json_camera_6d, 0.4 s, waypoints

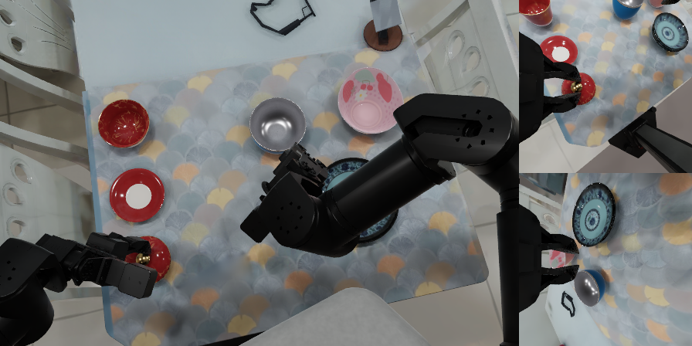R 102 -31 1030, 21 -23 95, -77 -64 2, 27. L -231 174 1012, 30 18 94, -31 95 -8, 26. Camera 1091, 0 -25 -97
{"right": {"position": [0.102, -0.031, 1.030], "rotation": [-0.604, 0.735, 0.307, -0.769, -0.639, 0.018], "gripper": 0.027}, "left": {"position": [-0.231, 0.174, 1.012], "rotation": [0.903, 0.267, -0.337, -0.309, 0.948, -0.079], "gripper": 0.026}}

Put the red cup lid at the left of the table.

{"right": {"position": [0.075, -0.054, 1.038], "rotation": [-0.565, 0.737, 0.371, -0.779, -0.625, 0.054], "gripper": 0.030}, "left": {"position": [-0.232, 0.186, 1.035], "rotation": [0.902, 0.259, -0.347, -0.307, 0.947, -0.093], "gripper": 0.044}}
